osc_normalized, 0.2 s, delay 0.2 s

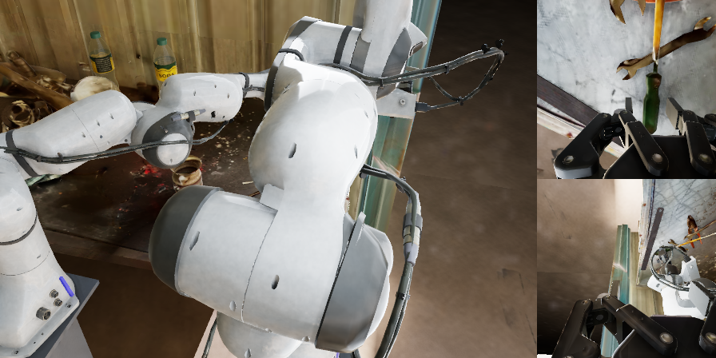R 351 -353 397, 47 0 -88, -1 100 -1, 89. L 611 -212 19, -2 1 -100, 85 52 -1, 49. Camera -520 -370 897, 76 20 -62, 26 -97 0

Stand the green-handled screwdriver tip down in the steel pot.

[0.000, 0.000, 0.000, 0.000, 0.000, 0.000, -1.00, -0.001, 0.004, 0.001, 0.000, 0.000, 0.000, -0.12]
